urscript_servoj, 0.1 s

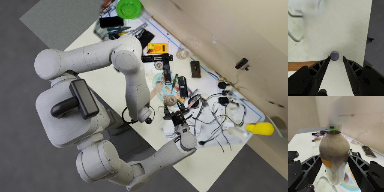R joints -83 -56 83 -87 14 4 77, 403 -99 132, 16 93 -34, 99 -17 0, 58. L joints 164 108 -134 -103 -144 27 26, 215 -93 23, 0 -1 -100, -94 -34 0, 43. Camera 201 -157 1110, 8 15 -99, 89 -45 0
servoj([-1.4400, -0.9793, 1.4404, -1.5228, 0.2504, 0.0768, 1.3399]) # right
rq_move(75) # right
servoj([2.8702, 1.8863, -2.3325, -1.7896, -2.5194, 0.4799, 0.4486]) # left
rq_move(122) # left

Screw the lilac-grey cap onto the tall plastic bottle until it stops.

rq_move(201) # right
servoj([2.8698, 1.8856, -2.3313, -1.7865, -2.5175, 0.4777, 0.4510]) # left
rq_move(120) # left
